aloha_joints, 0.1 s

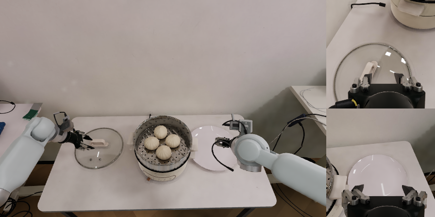R joints 44 11 -86 126 129 -20 59, 484 -327 279, 60 -10 -79, -16 -99 0, 89. L joints 25 -38 5 -73 -2 21 67, 575 340 130, 30 -38 -87, -91 -39 -14, 53. Camera 13 -37 1001, 68 0 -73, -1 -100 0
[0.440, -0.662, 0.089, -1.273, -0.027, 0.366, 1.173, 0.59, 0.777, 0.183, -1.502, 2.205, 2.257, -0.345, 1.032, 0.99]

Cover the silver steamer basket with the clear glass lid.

[0.315, -0.718, 0.162, -1.133, 0.042, 0.297, 1.269, 0.57, 0.778, 0.160, -1.504, 2.205, 2.242, -0.345, 1.022, 1.00]
